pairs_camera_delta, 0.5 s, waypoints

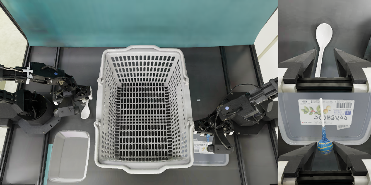R 292 177 928, 0 50 86, -100 -1 1, 24. L -262 57 956, 8 52 85, -99 16 -1, 32. Camera 992, -1 -40 -92

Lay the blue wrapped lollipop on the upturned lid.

R: position x=+2 y=+49 z=+28 rotation rx=+0.0 ry=-1.0 rz=-1.1 grip=-11 | L: position x=+11 y=-32 z=+45 rotation rx=-0.7 ry=+2.1 rz=+9.6 grip=+1
